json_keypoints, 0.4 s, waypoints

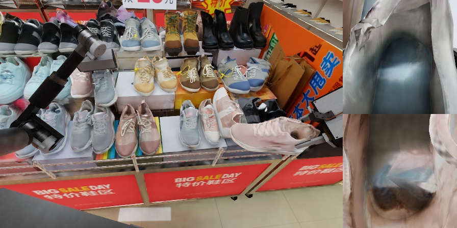R 529 -312 228, -2 51 -86, 100 3 0, 74. L 734 482 187, 48 27 -83, 49 -87 0, 74. Base. Head 13 47. Camera 139 16 638, 67 13 -73, 23 -97 3
{"right": {"points": [531.8, -372.7, 331.2, 482.7, -313.4, 227.9, 576.2, -310.2, 227.7]}, "left": {"points": [676.4, 450.0, 287.6, 756.8, 441.2, 187.3, 711.1, 523.5, 187.6]}, "base": [0.0, 0.0, 0.000], "head": [0.221, 0.813]}

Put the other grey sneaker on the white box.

{"right": {"points": [531.8, -372.7, 331.3, 502.9, -312.7, 227.9, 556.1, -310.8, 227.9]}, "left": {"points": [666.2, 438.5, 374.9, 735.8, 448.1, 274.1, 709.8, 493.8, 274.2]}, "head": [0.219, 0.814]}
